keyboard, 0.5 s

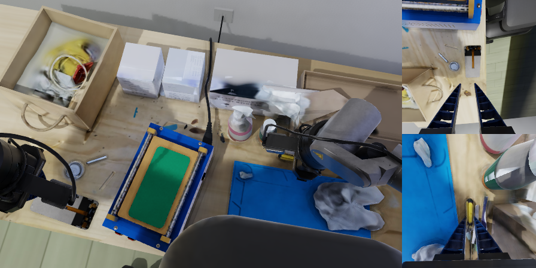R 249 833 210, -2 100 9, 20 -9 98, 16. L -335 687 117, 0 100 0, -31 0 -95, 30. Camera 848, 0 95 32, 100 0 0

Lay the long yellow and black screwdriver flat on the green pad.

R> r19 s3 x16 L> x1
